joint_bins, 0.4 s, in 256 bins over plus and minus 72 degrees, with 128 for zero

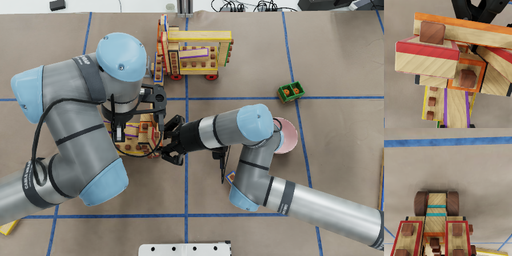R joints 26 -52 80 -23 113 183, 388 71 131, 4 77 -64, -100 4 0, 32. L joints -34 -135 -106 -53 -107 24, 419 172 187, -4 29 -96, -99 -11 0, 31. Camera 186 -21 805, 35 -1 -94, -2 -100 0

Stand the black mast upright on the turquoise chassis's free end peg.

128 128 128 128 128 128 0 129 127 130 127 128 127 1
